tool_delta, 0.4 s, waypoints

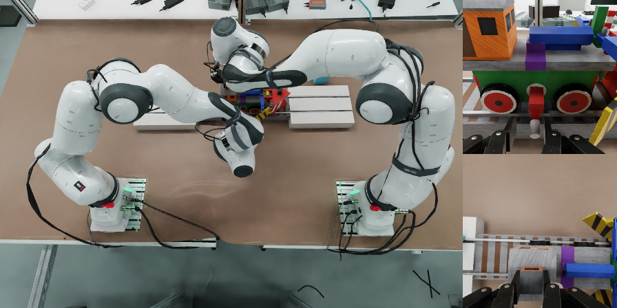R -29 939 668, 0 99 15, 100 -1 3, 29. L 26 1083 586, 1 49 87, 100 0 0, 36. Camera 1157, -2 93 36, 100 2 0

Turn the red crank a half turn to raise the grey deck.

R500499500501499500499 L493505505500499500499
